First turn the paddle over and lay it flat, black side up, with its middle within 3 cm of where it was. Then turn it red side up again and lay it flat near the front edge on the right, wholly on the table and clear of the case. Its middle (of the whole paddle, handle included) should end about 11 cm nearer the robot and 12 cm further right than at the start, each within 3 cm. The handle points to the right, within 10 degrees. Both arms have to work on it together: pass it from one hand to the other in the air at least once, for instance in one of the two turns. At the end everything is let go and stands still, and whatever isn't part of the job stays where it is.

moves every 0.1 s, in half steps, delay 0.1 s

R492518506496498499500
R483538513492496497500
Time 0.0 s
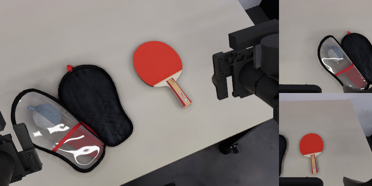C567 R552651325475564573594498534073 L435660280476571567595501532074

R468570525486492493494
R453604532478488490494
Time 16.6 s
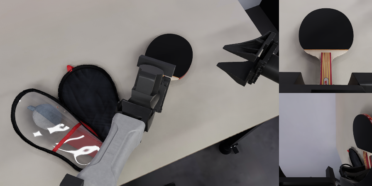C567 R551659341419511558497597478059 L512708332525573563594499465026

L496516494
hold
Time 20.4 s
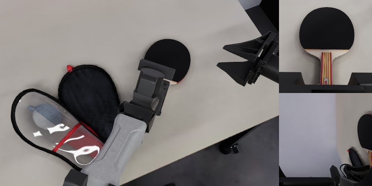C567 R551659341419511558497597478059 L511710331522574563594500466025

L502486501
L500474500
L501454498501494490490
L501434496502490482490
L505412491504480463490
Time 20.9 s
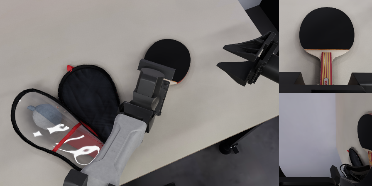C567 R551659341419511558497597478059 L511710331523574563594499467025

L507390487505474449490
L504372489508464429490
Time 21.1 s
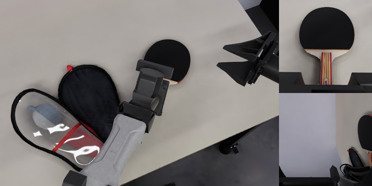C567 R551659341419511558497597478059 L512708328525575561596490473025

L507360498515458414490
L514350507519456403490
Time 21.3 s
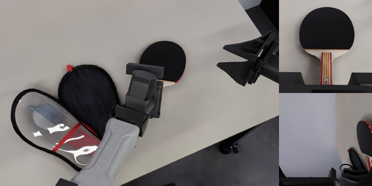C567 R551659341419511558497597478059 L510704325529573562596475485025

L523344512522456395490
R482496490499488496500 L531336515523462392490
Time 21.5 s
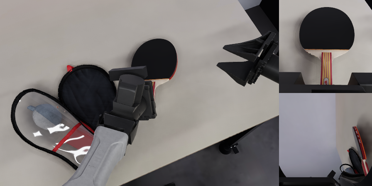C567 R551659341419511558497597478059 L509700324534567566590456498025

R462492480500476489500 L531328513522466389490
R436486465498458487500 L530322513521472387490
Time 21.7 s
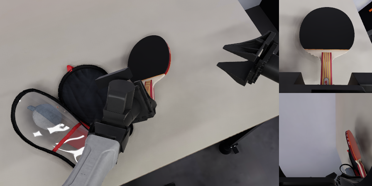C567 R550658342418512556499598478059 L510696323540559570577437509025

R411486445497442484500 L526316509522474385490
R395494431495432485500 L522312504520482384490
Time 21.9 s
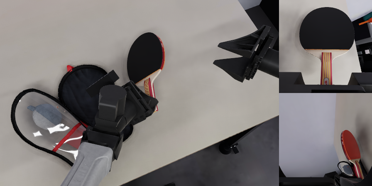C567 R541654339411515543509598483059 L512689323547547575553417519025

R391504423490430486500 L520308497517486385490
R404516428486440491500 L517310493517494392490
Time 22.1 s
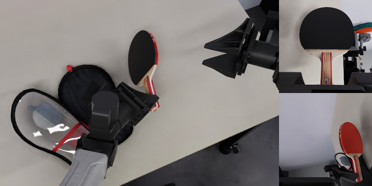C567 R534653337407518531514598486059 L513685323551540576535409524025

R419520435485450495500 L515312488519498398490
R443520450486468497500 L512324485522502414490
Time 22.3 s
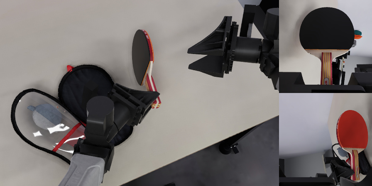C567 R526654333404521517519597487059 L514678323555529578512405528025

R461514467490480499500 L508338484522504427490
R480506478494490500500 L503364484522504449490
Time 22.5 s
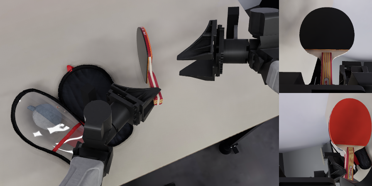C567 R522656330403522511521597485059 L515672323558520579494404528025

R490498486497494501500 L501390485524504468490
R497498490 L498410487524502481490
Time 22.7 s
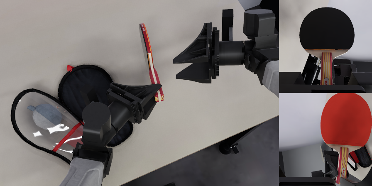C567 R521656330403522510521597485059 L515668323560514579485405528025

R497498490 L496424486523502489490
R497498490 L496430486522502491490
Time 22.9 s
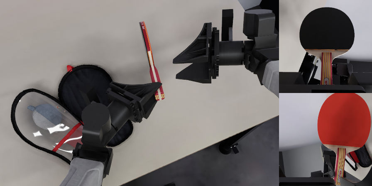C567 R521656330403522510521597485059 L515667323560513579483405528025

R497498490 L496432486524502493490
R497498490 L498434489523502495490
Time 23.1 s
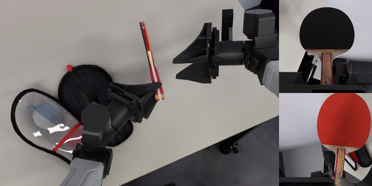C567 R521656330403522509521597485059 L515665322561510579482405526025

R498496493 L497440490522502497490
R498498493 L498456495518500498490
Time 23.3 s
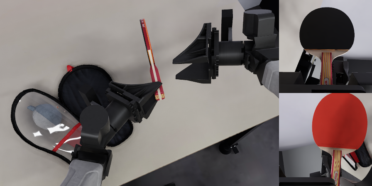C567 R521656329403522509521597485059 L515661321561506579481404522025

R499498496 L498480499509500499490
L499504502
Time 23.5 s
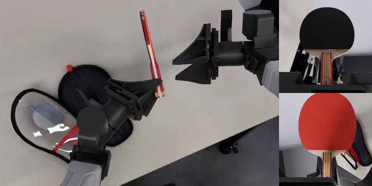C567 R521656329403522508521597484059 L515656321561500579480403516025

L501516503
L501516503493500502490
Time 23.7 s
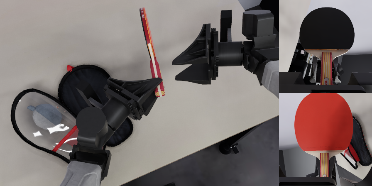C567 R521656329403522508520597484059 L515656321561500579480403516025

L501516504493500502490
L501516503493500502490
L501516503493500502490
L499514502
L501512503
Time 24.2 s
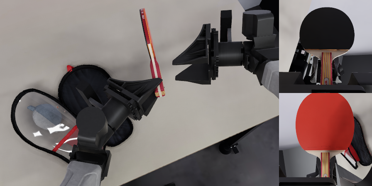C567 R521656329403522508520597484059 L515657321561502579480404518025

L499508502
L499504502
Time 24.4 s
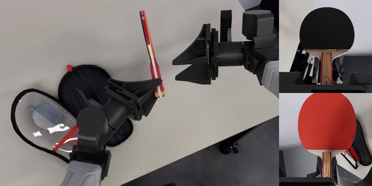C567 R521656329403522508520597484059 L515658321561503579480404519025

hold
hold
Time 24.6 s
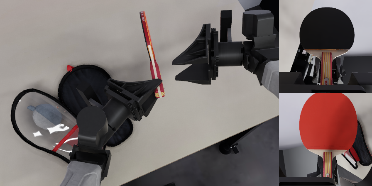C567 R521656329403522508520597484059 L515658321561503579480404519025

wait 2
R488504498497502501500
R475510498
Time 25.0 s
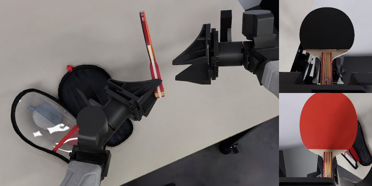C567 R521656329403522508520597484059 L515658321561503579480404519025

R461516497
R452520498497504501500
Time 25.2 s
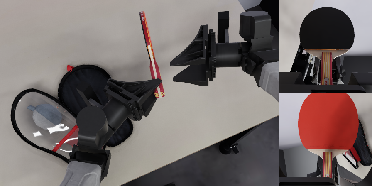C567 R518657327402521506520597483059 L515658321561503579480404519025

R449518507500508500500
R450518516500510500500
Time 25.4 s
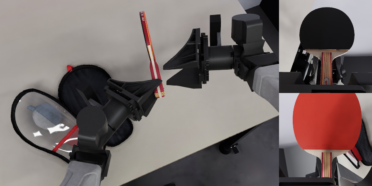C567 R514658326402521504520597483059 L515658321561503579480404519025

R459514521502510501500
R469514523500510500500
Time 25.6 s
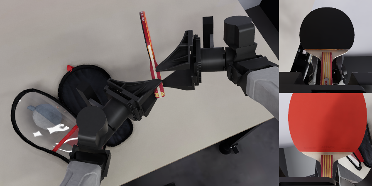C567 R510657326402520505519597485059 L515658321561503579480404519025

R484520522499510497500
R493522519497510497500
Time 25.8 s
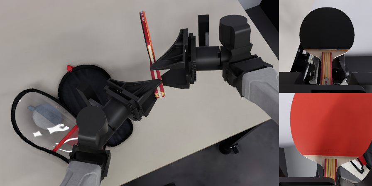C567 R508657327402519506518597485059 L515658321561503579481404519025

R499520515495508496500
R500520513494508498500
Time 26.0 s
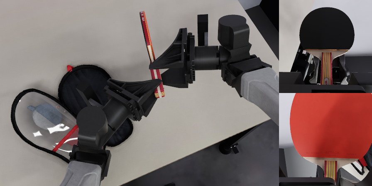C567 R508657327402519507518597485059 L515658321561503579481404519025

R500520513494506498460
R500520511494506498460
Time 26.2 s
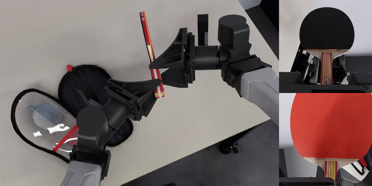C567 R507658327402520507518597484036 L515658321561503579480404519025

R501518509497506497460
R500508506499504497474 L503504499
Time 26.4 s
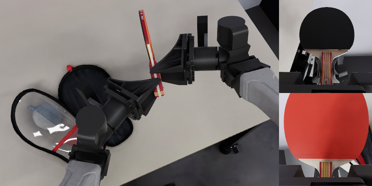C567 R507659328402520507519597483025 L514658321561503579481404519025

R500506506501504498475
R500506506501502498476
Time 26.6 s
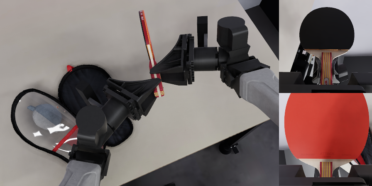C567 R507659328402520507518597483025 L514658321561503579481404519025

R501504504500502500476
R501504504
R501504504
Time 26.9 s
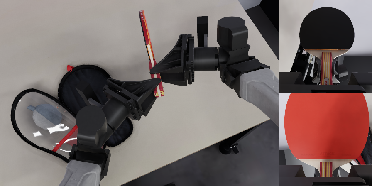C567 R507659328402520508518597483025 L514658321561503579481404519025

R501504504
R501504504
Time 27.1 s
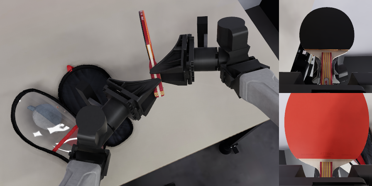C567 R507659328402520507518597483025 L514658322561503579481404519025

R501502504
hold
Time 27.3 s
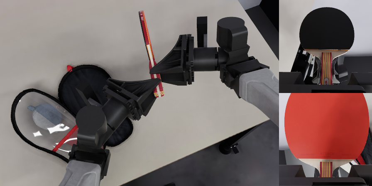C567 R507660328402520507518597483025 L514658322561504579481404519025

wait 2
L500498500503500499530
L500498500503500499530
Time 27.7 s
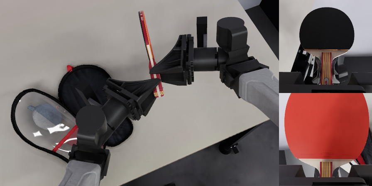C567 R507660328402520507518597483025 L514658322561504579481404519026

L500498500503500499529
R501490492 L500510500496500501509
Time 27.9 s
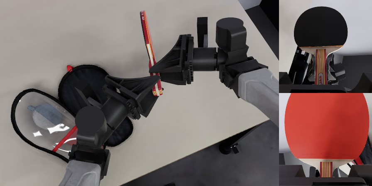C567 R507662330403522511520596480025 L514656322561500579480403515058

R501482485505494504490 L500516500491500501500
R500482487505494504490 L500516500493500502500
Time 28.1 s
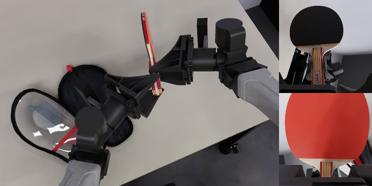C567 R507662330403522511520596479025 L514656322561500579480403515055

R500482487506494502490 L500514500494500500500
R502484488506494502490 L500514500494500500500
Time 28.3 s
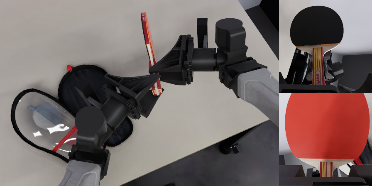C567 R507662330403522511520596479025 L514656322561500579480403515055

R502484488506494502490 L500514500494500500500
R501484490505494504490 L485512482494498500500
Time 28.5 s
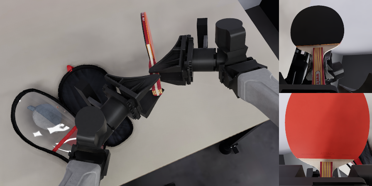C567 R507662329403522510520596481025 L514656321561501579480403516055

R501484492503496503490 L470510464
R500484494 L448504431496498501505
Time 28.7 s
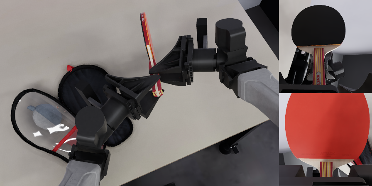C567 R507662329403522509520596481025 L514659320561503579481404518055

R501488498 L431482408500500500505
R514500503513500494490 L420458395507500498500
